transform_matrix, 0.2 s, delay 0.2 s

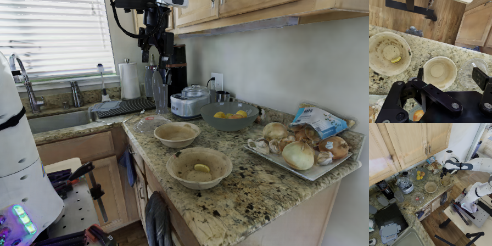R 390 96 352, -10 16 -98, -16 97 17, 88. Camera 121 -493 402, 50 78 -36, 83 -55 -4
matrix: -0.982 -0.162 -0.097 0.390 -0.175 0.972 0.158 0.096 0.068 0.172 -0.983 0.352; gripper: 0.088

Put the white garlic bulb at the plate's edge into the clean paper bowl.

matrix: -0.936 -0.342 -0.085 0.415 -0.349 0.934 0.080 0.078 0.052 0.105 -0.993 0.323
